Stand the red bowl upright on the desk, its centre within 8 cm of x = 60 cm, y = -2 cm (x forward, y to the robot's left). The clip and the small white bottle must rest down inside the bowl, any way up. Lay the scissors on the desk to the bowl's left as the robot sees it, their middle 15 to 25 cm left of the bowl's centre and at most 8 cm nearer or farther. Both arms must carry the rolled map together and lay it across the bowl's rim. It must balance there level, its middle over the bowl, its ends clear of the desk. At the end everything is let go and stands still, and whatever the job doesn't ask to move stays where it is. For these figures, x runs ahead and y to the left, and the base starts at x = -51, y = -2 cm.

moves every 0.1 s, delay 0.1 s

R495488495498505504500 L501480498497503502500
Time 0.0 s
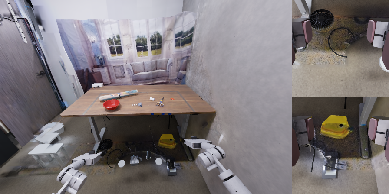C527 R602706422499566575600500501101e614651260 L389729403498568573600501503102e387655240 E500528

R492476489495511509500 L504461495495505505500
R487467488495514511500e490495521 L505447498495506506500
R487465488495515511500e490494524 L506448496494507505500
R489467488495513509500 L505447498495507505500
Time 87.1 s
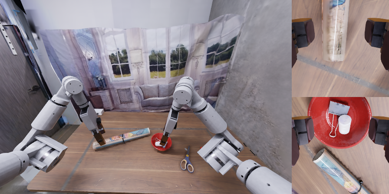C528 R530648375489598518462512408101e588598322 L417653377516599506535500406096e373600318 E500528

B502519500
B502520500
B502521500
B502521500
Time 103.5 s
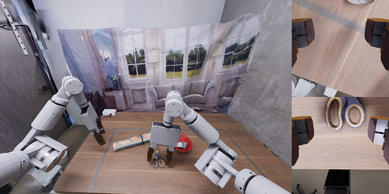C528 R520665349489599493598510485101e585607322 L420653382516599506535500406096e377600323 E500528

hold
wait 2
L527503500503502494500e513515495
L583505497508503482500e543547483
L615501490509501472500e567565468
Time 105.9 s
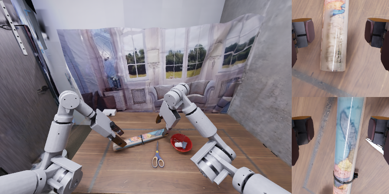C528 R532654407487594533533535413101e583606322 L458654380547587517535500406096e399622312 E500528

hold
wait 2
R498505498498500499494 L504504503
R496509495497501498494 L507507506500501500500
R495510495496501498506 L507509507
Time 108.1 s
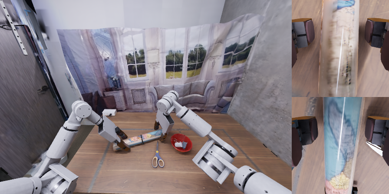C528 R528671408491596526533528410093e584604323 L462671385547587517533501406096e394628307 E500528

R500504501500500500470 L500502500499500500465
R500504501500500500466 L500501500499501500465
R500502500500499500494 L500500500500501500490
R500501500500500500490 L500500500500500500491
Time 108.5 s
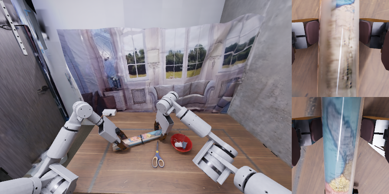C528 R528672408491596526532528410056e585604323 L462673384547587516533500406056e394628307 E500528

R500500500500500500509
hold
R500500500500500500506
hold
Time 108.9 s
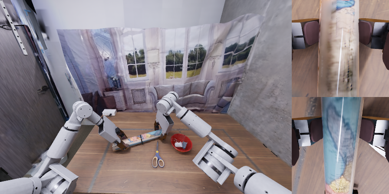C528 R528672409491596527532528410051e585604323 L462672385547587516533500406050e394628307 E500528

R500500500500499500505
hold
hold
hold
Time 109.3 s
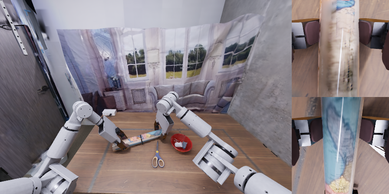C528 R528672409491596527533528410051e585604323 L462673385547587516533500406050e394628307 E500528

hold
R500492500 L500492500
R500485500 L500484500
R500474501 L500474501
R500466501 L500466501
R499477501 L500478501
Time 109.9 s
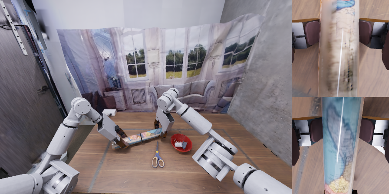C528 R528665408491596526533527410051e584601325 L462665384547587515533499405050e395625310 E500528

R499493501 L500493501
hold
Re503496502
Re503496502
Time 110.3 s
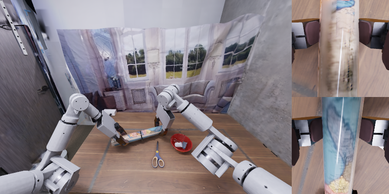C528 R528661408491596526533528410051e584598326 L462661385547587516533500406050e395623312 E500528

hold
hold
hold
hold
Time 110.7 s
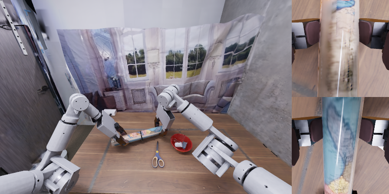C528 R528662408491596526533528410051e585597326 L462661385547587516533500406050e395622312 E500528

R508493498500501500500 L508494500
R517487497 L515488499500501500500
R526481495500502500500 L525481499500502500500
R533477493500503500500 L531476499501503500500
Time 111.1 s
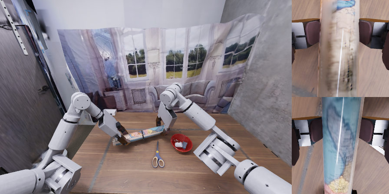C528 R532658407491596526532527409051e587597327 L467658384547587515532500405050e398620314 E500528

R535475494500503500500 L533474498e510479514
R535475494500503500500 L533474498500502500500e507476515
R524484495 L523484499
R515493496500502500500 L515492500500502500500
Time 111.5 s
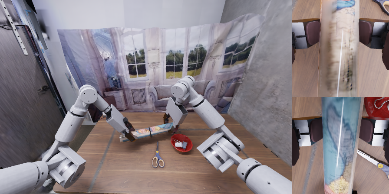C528 R547648404493596526529527408051e592597328 L480648384548587514529500404050e402613319 E500528

R514496497 L513496500e496491506
R513496497 L513496500e493491506
R513496497500501501500 L511496500501502501500
R511497498 L510496499
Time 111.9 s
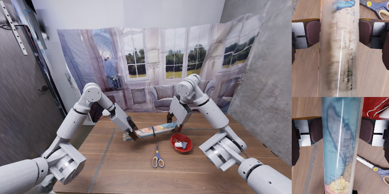C528 R552646403493596527527527408051e595598328 L485646384548587513527500404050e402609321 E500528

R512499498500502500500 L511498499
R513501497 L513501499e494494504
R514502497 L513502499500501500500e491492505
R514502497500501500500 L511502500
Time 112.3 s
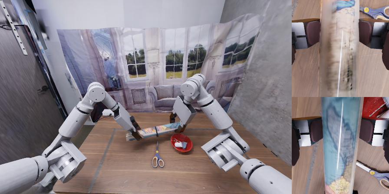C528 R558646402494596527526527407051e598599327 L491646383548587513526500404050e403607322 E500528

R514502497 L512502500500502500500
R514502497500502500500 L513502499
R509501498e500507497 L508501499e494493504
R509501497e499507497 L509501499e491492505
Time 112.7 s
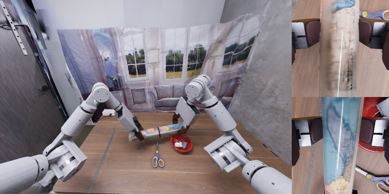C528 R563647401494596527524527407051e601601327 L496647383548587512524500403050e403605323 E500528

R510502496 L509502501500501500500
R512502497500501500500 L512502500
R514502497 L512502499500501500500
R514502497 L513502499e500491504
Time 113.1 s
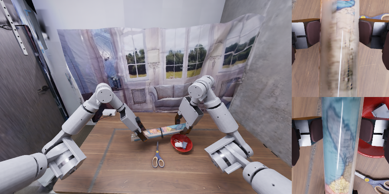C528 R568647400494596527523527407051e603604326 L500648383548587511523500403050e402602324 E500528

R514502497500501500500 L514502499500501500500e498489505
R508501498 L507501500
R508502498e499506497 L508501500
R512502497500501501500e500508496 L511501500500501501500
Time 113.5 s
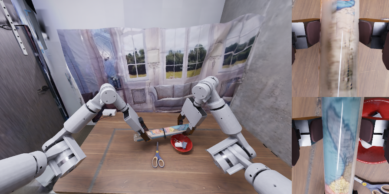C528 R573648399495596527522528406051e605605325 L505648383549587511522500402050e403600326 E500528

R512502496500502501500 L513501499e502489504
R513502496 L513501499500502500500e500490504
R513502497 L512502500
R514502497500501500500 L513502500
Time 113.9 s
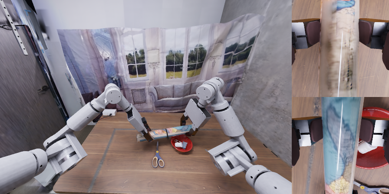C528 R578649398495596527520528406051e607608323 L510649383548587510520500402050e405597327 E500528

R509501498 L509501499
R509501498 L509501499e499492503
R512502497500501500500 L512501499500501500500e500489504
R513502497e502506497 L512501500
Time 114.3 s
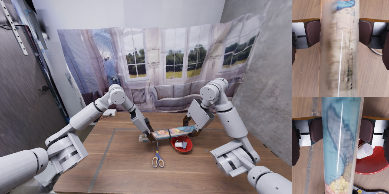C528 R583650397495596527520528406051e609609323 L515650383548587510519500402050e407595327 E500528

R513502497500502500500e501506497 L512502500500502500500
R512502497 L513502500
R513502497 L513502500
R509501498 L509500499
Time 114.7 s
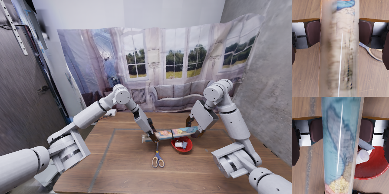C528 R589650396496596527518528406051e611611321 L520651383549587509518500402050e410592328 E500528

R509501498500502500500 L509501499e501492502
R512502497 L511502499500502500500e503490502
R513502496 L512502500
R514502497 L513501500
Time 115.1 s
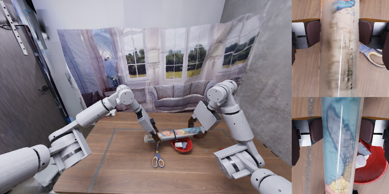C528 R593651395496596527516528405051e614612320 L524651383549587508516500401050e412590328 E500528

R514502497500501500500 L514501499
R514502497 L514502499500501500500
R508501498 L509501499
R508503498500501500500 L508502499
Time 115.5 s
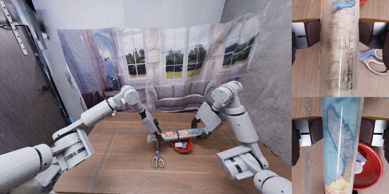C528 R599652393496596527515528405051e617613319 L530652382549587507515500401050e417588328 E500528

R511505498 L511504499
R513506497 L513505498500501500500
R513506497 L513506498
R513506498500501500500e503506495 L512506499
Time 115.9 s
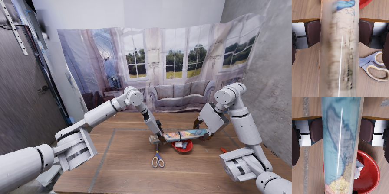C528 R603654393497596527515527405051e620615317 L534654382549587507514500401050e420587327 E500528

R511505498e502506495 L511505499
R505507498 L506506499
R502509499 L502509499
R500508500 L500508500
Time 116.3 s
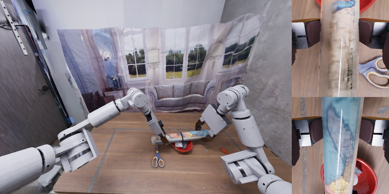C528 R607657392497596527514528405051e621617316 L538656382549587507514500401050e423587327 E500528

R500507500 L500507500
R499504500 L500505500
R499503499 L500503500
R500502500500501500540 L500501500500501500540
